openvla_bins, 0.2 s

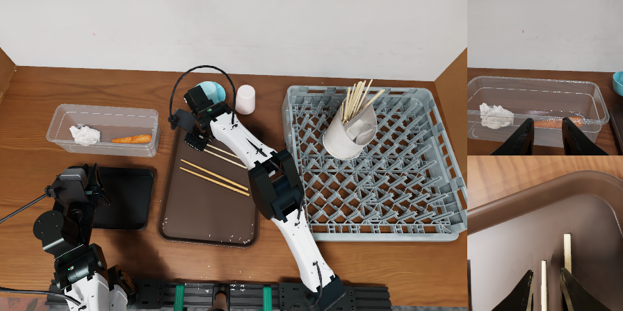R -131 -50 937, -40 22 89, 42 -82 39, 17. L -342 31 696, -4 -86 51, 100 -2 5, 19. Camera 869, 3 -43 -90

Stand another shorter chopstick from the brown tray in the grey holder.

128 132 135 125 129 127 48 128 128 128 128 128 128 54
